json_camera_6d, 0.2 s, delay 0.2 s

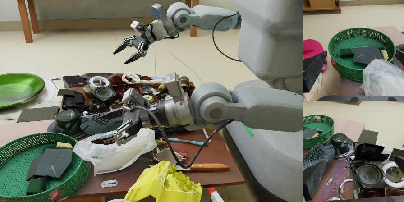R -123 -160 1121, -79 60 -14, -49 -47 74, 101. L -140 72 754, -95 23 20, 5 -51 86, 101. Camera 613, 0 -87 -49
{"right": {"position": [-0.123, -0.160, 1.121], "rotation": [-0.376, -0.648, -0.662, -0.489, -0.468, 0.736], "gripper": 0.101}, "left": {"position": [-0.140, 0.072, 0.754], "rotation": [-0.301, -0.829, -0.471, 0.055, -0.508, 0.859], "gripper": 0.101}}

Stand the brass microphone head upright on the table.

{"right": {"position": [-0.076, -0.174, 1.146], "rotation": [-0.418, -0.506, -0.754, -0.619, -0.449, 0.645], "gripper": 0.101}, "left": {"position": [-0.140, 0.072, 0.754], "rotation": [-0.301, -0.829, -0.471, 0.055, -0.508, 0.859], "gripper": 0.101}}
